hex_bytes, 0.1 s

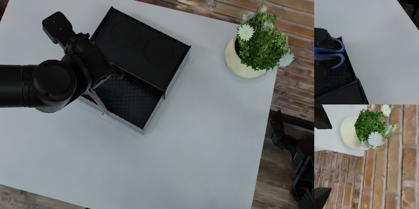R 340 880 229, 10 57 82, 99 2 -13, 108. L -193 911 329, -27 96 11, 76 14 63, 20. Camera 1010, 0 96 27, 100 0 0

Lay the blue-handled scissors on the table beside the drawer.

8008008008008008000008417D88157F1809834FFF
